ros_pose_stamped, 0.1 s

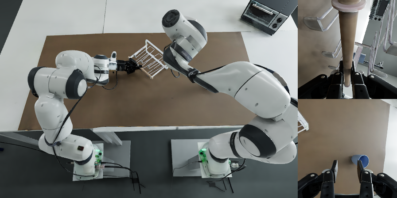R 470 -215 338, 31 -39 -87, 10 -89 44, 39. L 557 64 65, 11 -95 -30, 25 -27 93, 14. Camera -149 -3 1074, 41 1 -91, -1 -100 -1
right_pose: {position: {x: 0.4698, y: -0.2153, z: 0.3379}, orientation: {x: 0.962, y: 0.085, z: 0.141, w: 0.215}}
right_gripper: {position: 0.0391}
left_pose: {position: {x: 0.5566, y: 0.0636, z: 0.0652}, orientation: {x: 0.796, y: 0.133, z: -0.032, w: 0.590}}
left_gripper: {position: 0.0140}

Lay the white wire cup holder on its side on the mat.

right_pose: {position: {x: 0.4705, y: -0.2152, z: 0.3389}, orientation: {x: 0.960, y: 0.081, z: 0.148, w: 0.222}}
right_gripper: {position: 0.0388}
left_pose: {position: {x: 0.5686, y: 0.0677, z: 0.0632}, orientation: {x: 0.788, y: 0.144, z: -0.014, w: 0.598}}
left_gripper: {position: 0.0003}
